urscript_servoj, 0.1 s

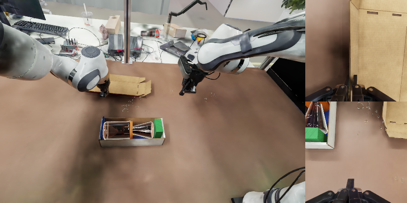R joints 16 8 7 -128 19 140 -83, 502 -268 180, 0 25 -97, 100 2 0, 0. L joints -46 46 12 -96 -2 156 -119, 627 128 37, 28 -4 -96, 95 -11 28, 8. Camera 3 2 717, 63 -16 -76, -9 -99 13
servoj([0.2736, 0.1391, 0.1244, -2.2302, 0.3337, 2.4411, -1.4534]) # right
rq_move(255) # right
servoj([-0.7971, 0.8023, 0.2169, -1.6711, -0.0416, 2.7198, -2.0749]) # left
rq_move(233) # left

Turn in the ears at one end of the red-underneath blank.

servoj([-0.7329, 0.8352, 0.1658, -1.5424, -0.0689, 2.5112, -2.0132]) # left
rq_move(246) # left
